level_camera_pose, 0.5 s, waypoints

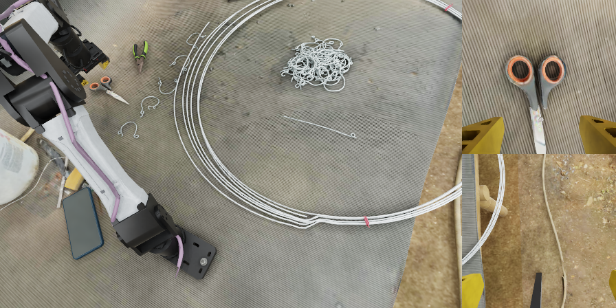R 414 262 25, 23 89 40, 87 0 -50, 94. L -528 482 556, -31 92 26, 68 2 73, 57. Camera 568, -21 87 44, 97 24 0
R603565256523589540587500450094 L368620389469592526568502573057

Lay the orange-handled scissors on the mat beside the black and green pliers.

R603565256522589540587500450094 L369616389468591527567501574057
